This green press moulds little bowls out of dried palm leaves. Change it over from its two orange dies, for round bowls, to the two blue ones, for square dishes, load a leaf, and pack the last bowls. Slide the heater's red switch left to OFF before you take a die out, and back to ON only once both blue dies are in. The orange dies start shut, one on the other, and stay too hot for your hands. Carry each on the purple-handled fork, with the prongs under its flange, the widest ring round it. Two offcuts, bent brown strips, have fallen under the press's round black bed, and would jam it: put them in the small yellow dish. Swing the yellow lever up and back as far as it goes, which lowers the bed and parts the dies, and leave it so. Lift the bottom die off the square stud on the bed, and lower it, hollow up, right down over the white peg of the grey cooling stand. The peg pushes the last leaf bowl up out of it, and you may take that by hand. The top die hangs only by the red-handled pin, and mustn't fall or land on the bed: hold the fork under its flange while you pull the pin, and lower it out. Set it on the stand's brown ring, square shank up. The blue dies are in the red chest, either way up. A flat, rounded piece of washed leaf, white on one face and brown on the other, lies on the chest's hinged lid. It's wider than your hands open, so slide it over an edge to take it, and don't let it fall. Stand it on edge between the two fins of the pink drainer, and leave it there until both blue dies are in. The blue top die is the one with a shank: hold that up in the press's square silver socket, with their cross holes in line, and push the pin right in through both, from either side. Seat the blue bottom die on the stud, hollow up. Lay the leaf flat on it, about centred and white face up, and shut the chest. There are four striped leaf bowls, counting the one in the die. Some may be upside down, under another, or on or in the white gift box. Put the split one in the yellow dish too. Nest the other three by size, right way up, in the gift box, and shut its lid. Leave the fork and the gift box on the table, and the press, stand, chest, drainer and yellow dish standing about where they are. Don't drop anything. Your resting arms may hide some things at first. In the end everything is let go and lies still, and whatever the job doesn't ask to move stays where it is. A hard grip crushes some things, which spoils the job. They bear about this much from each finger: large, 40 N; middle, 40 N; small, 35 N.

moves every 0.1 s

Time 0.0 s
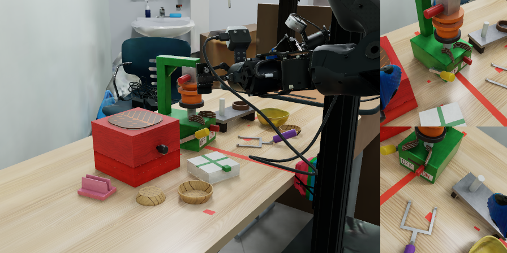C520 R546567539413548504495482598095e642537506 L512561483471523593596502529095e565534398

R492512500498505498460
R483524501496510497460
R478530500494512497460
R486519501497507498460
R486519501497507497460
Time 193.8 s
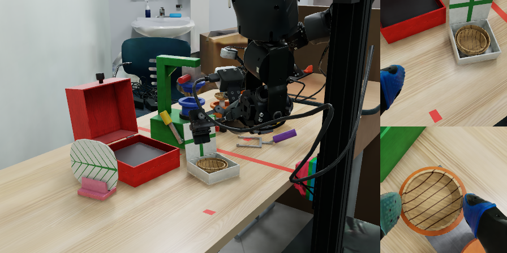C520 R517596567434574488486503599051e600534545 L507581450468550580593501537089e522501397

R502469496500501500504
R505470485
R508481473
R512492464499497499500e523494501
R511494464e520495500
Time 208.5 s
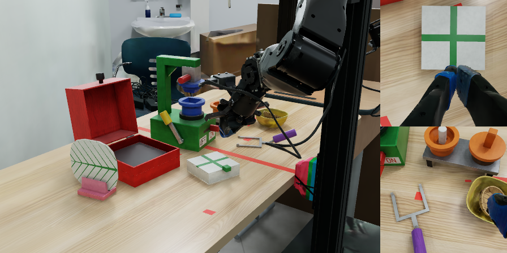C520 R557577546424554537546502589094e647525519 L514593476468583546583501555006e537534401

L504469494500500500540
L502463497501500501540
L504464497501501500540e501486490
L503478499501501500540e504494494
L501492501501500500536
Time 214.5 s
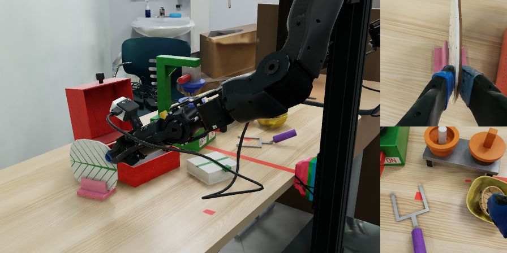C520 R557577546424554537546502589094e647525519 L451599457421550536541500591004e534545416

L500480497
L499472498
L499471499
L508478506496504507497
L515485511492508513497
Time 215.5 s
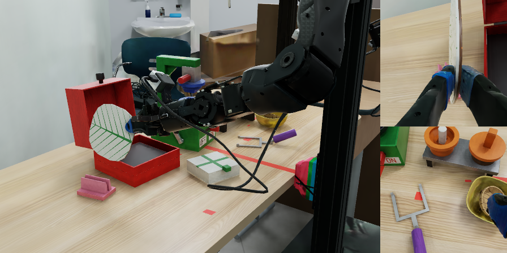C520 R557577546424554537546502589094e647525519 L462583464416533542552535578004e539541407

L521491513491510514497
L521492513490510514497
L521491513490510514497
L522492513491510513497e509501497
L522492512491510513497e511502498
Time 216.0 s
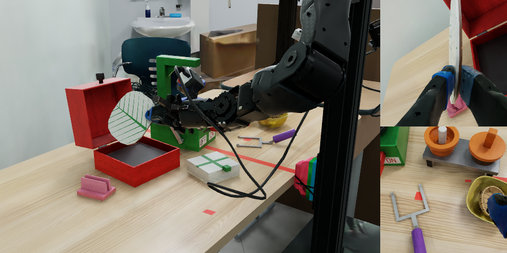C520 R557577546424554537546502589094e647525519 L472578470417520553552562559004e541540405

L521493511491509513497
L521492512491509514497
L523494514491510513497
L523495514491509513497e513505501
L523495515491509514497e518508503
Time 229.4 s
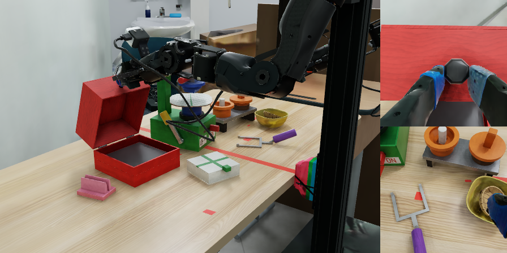C520 R557577546424554537546502589094e647525519 L455568500432540561567500575020e534551436

L524513477
L524517477
L523518478500500500500
L522522479
L522525480
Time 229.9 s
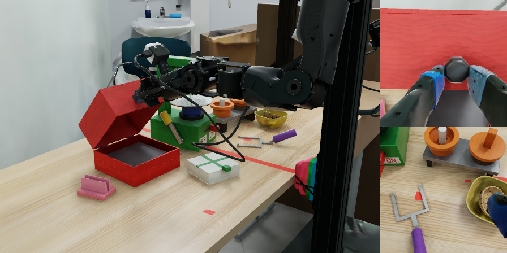C520 R557577546424554537546502589094e647525519 L466576490431538561566500575020e545552426

L520525481499500500500
L519529483
L518532485500500499500
L516532485
L513534487
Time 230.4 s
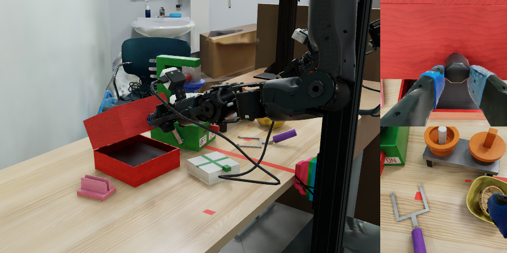C520 R557577546424554537546502589094e647525519 L474588483431536562567501574020e552552421

L510532489499500499500
L508529491
L506522493
L503516496
L502513497
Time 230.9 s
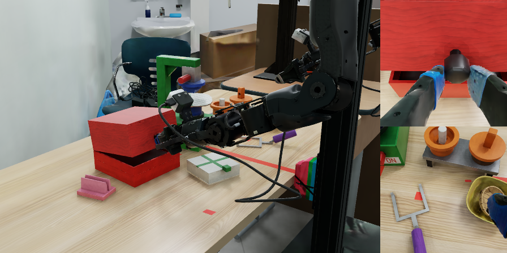C520 R557577546424554537546502589094e647525519 L477599480431538562567501574020e553552421

L501512497
L501510498
L501509498
L501509498
L500509498
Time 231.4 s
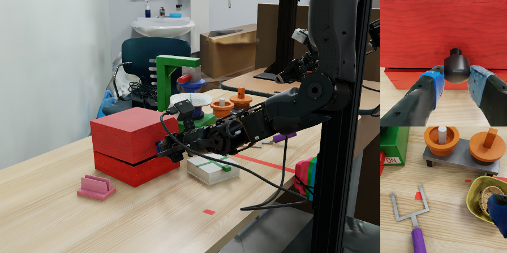C520 R557577546424554537546502589094e647525519 L478603479431538562567501574020e553553423

L500508498
L500504499
hold
hold
hold
hold
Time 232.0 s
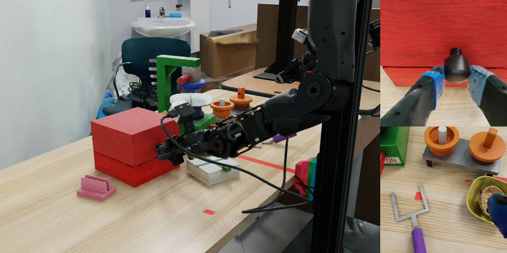C520 R557577546424554537546502589094e647525519 L478604479431538562567501574020e552553423

L500501500500499500525
L500501500501499500525
L500500501501500500516
hold
hold
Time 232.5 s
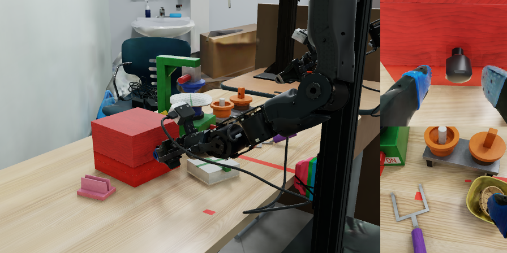C520 R557577546424554537546502589094e647525519 L478605478431538561566501575044e553553423

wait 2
L509495490
L518490480
L520484479499500500540
L515478483499500500540
L509471490500500501536
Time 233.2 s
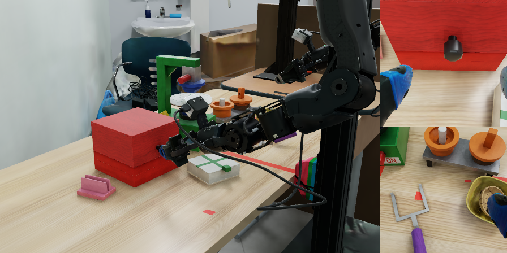C520 R557577546424554537546502589094e647525519 L485597472431538562567500575082e560549415

L504469494500500501518
L503469496500500500507
L502468496
L502480497
L501493498
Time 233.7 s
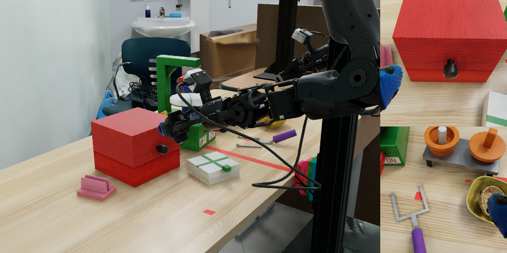C520 R557577546424554537546502589094e647525519 L486585471431537562567500574093e564545409

hold
L500501498
hold
hold
hold
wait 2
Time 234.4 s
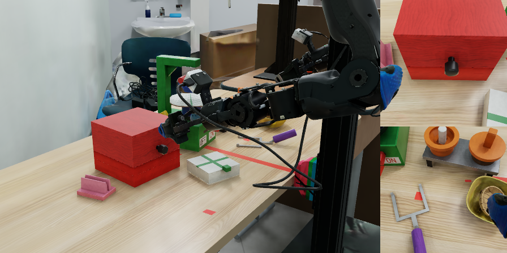C520 R557577546424554537546502589094e647525519 L487585471431538562567500575093e564545409

hold
hold
hold
hold
hold
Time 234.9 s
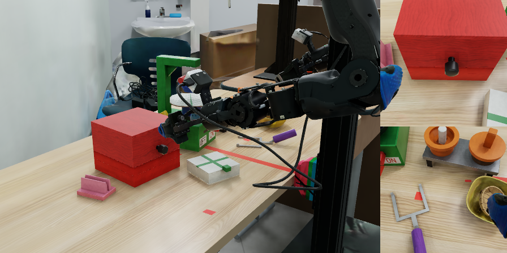C520 R557577546424554537546502589094e647525519 L487585471431538562567500575093e564545409

hold
hold
hold
hold
hold
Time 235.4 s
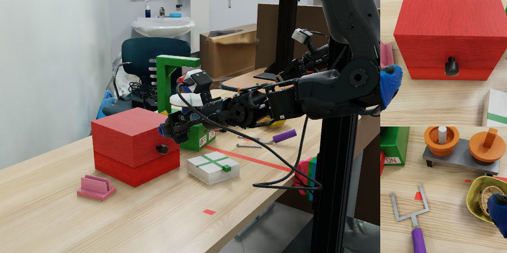C520 R557577546424554537546502589094e647525519 L487585471431538562566500575093e564545409

done
